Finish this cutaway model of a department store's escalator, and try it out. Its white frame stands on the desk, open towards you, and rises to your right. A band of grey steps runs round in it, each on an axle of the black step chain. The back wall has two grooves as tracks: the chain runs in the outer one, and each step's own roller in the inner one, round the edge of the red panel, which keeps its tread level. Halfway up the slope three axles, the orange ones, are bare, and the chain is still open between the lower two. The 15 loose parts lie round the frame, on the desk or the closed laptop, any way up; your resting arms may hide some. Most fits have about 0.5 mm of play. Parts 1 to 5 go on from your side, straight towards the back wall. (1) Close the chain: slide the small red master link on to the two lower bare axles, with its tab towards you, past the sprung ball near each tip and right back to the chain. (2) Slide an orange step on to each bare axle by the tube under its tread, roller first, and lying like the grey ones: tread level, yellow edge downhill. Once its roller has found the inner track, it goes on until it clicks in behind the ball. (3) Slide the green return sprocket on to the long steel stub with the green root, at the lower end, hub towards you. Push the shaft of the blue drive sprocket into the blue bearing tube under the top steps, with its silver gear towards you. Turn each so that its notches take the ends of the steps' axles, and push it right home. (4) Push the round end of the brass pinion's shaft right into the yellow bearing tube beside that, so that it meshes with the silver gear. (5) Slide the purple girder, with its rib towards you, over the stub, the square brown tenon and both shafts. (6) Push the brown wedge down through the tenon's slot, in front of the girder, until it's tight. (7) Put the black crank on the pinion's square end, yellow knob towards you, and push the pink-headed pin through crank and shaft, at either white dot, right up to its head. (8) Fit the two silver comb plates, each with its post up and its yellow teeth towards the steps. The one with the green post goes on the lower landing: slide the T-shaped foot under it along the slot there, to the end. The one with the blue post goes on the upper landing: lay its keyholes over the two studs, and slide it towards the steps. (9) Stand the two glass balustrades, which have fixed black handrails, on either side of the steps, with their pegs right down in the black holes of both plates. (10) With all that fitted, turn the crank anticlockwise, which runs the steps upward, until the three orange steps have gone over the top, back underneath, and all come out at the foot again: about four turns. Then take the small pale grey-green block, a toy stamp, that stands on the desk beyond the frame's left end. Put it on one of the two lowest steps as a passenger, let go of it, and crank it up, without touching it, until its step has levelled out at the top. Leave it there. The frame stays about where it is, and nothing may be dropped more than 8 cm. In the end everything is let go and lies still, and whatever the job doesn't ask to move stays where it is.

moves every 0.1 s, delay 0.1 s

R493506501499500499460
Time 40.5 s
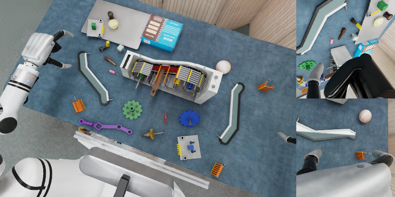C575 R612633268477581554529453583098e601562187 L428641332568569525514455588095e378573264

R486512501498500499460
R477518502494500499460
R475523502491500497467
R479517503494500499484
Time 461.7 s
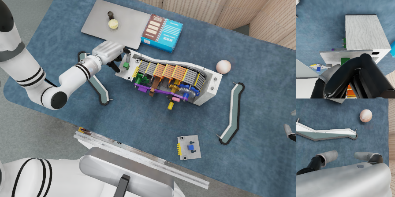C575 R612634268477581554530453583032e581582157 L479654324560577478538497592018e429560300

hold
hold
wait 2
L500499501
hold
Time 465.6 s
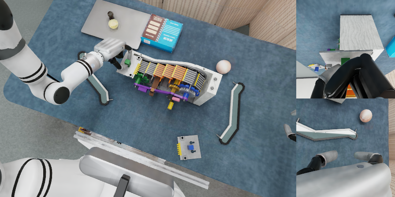C575 R612634268477581554530453583032e581582157 L480654328560576477538497592018e430559300

L500500500
hold
hold
L500500501
L500500502
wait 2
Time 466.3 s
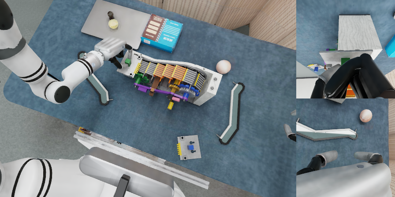C575 R612634268477581554530453583032e581582157 L480654328560576477538497592018e430559300

hold
hold
L500501500
L500502499
L499501499
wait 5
L499500498
L499500498
hold
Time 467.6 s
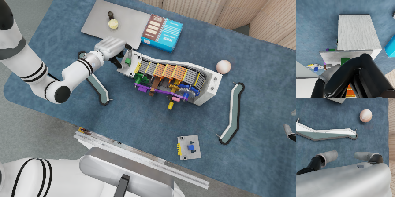C575 R612634268477581554530453583032e581582157 L480654328561576478538497592018e430558300

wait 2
L501500500
L501501502499501501490
L502501503
L502501504498501501490
L502501505
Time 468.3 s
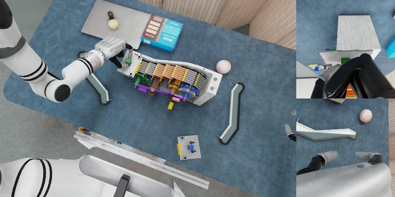C575 R612634268477581554530453583032e581582157 L481654328560577476539499592018e430557300

L503501506
L502501503
hold
hold
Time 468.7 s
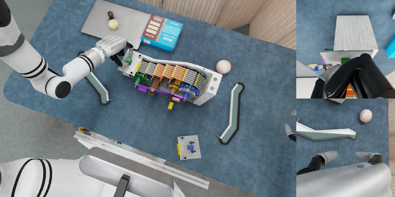C575 R612634268477581554530453583032e581582157 L481654330559577475539499592018e431556300

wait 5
L502501503
L502501504
L502501504
L502501503
L502501503
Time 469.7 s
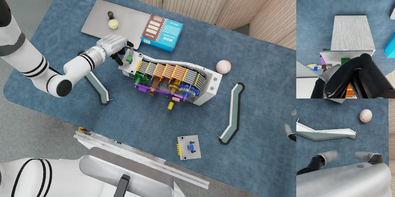C575 R612634268477581554530453583032e581582157 L482654331559577476539499592018e431556300

L502501502
L501501502
L501501502
L502501503
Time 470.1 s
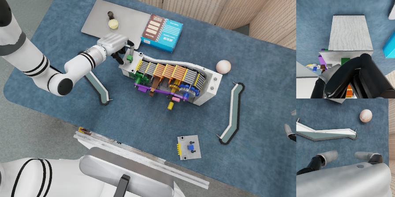C575 R612634268477581554530453583032e581582157 L482654332559577476539499592018e431556300

L502501503
L501500502
hold
hold
